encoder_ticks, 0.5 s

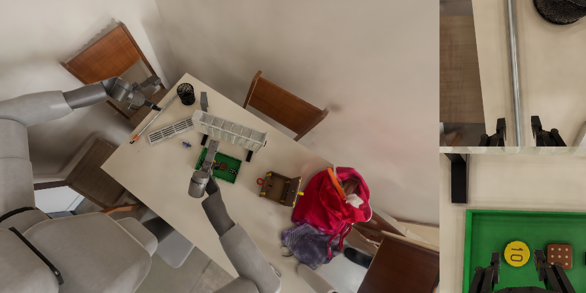R joints 65 34 -89 -104 118 28 -61, 453 -42 59, 47 17 -87, 34 -94 0, 40. L joints -88 59 107 -79 -122 48 28, 516 375 62, 31 -1 -95, -1 -100 0, 30. Camera 353 -161 871, 22 16 -96, 58 -81 0
2788,2436,1032,870,3386,2371,1351,40,1052,2716,3263,1149,663,2598,2371,30

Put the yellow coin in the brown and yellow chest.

2772,2430,1018,888,3357,2360,1372,49,1052,2716,3263,1149,663,2598,2371,30
